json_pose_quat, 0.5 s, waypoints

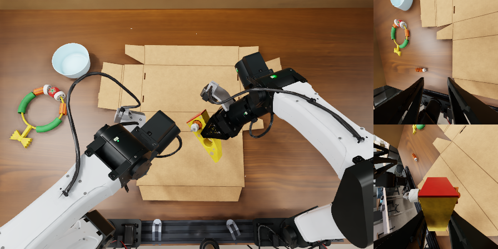R 252 -27 145, -20 67 -71, 64 -46 -62, 32. L 191 186 175, 28 35 -89, -6 -92 -38, 44. Camera 65 30 788, 30 0 -95, -1 -100 0
{"right": {"position": [0.252, -0.027, 0.145], "rotation": [0.378, -0.853, -0.357, -0.040], "gripper": 0.032}, "left": {"position": [0.191, 0.186, 0.175], "rotation": [0.189, -0.971, 0.055, -0.133], "gripper": 0.044}}

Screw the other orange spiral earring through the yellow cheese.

{"right": {"gripper": 0.020}, "left": {"position": [0.182, 0.216, 0.152], "rotation": [0.225, -0.951, -0.172, -0.121], "gripper": 0.045}}
